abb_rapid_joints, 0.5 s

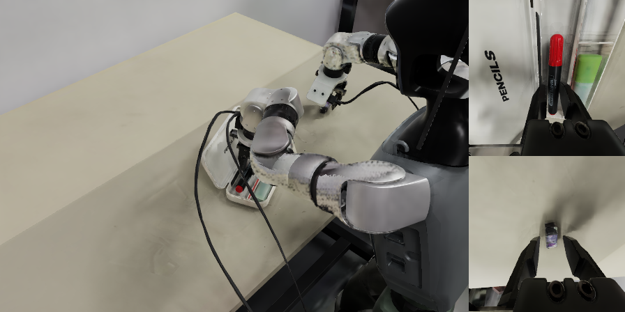R joints -79 -54 88 60 4 -17 61, 354 -312 18, 14 -15 -98, 98 18 11, 34. L joints -86 11 -66 32 0 81 -64, 330 8 24, 14 -1 -99, -93 -35 -13, 17. Camera -132 557 677, 51 -56 -65, -74 -68 0
T_ROB_R: MoveAbsJ [-78.6,-54.3,87.9,60.3,4.0,-17.2,61.1], vmax, fine, tool0;
T_ROB_R: g_MoveTo 34.0;
T_ROB_L: MoveAbsJ [-86.3,10.7,-66.3,32.0,0.3,81.3,-63.6], vmax, fine, tool0;
T_ROB_L: g_MoveTo 17.2;

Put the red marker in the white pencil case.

T_ROB_R: g_MoveTo 0.0;
T_ROB_L: MoveAbsJ [-86.6,10.7,-66.3,32.1,0.3,81.3,-63.6], vmax, fine, tool0;
T_ROB_L: g_MoveTo 32.2;
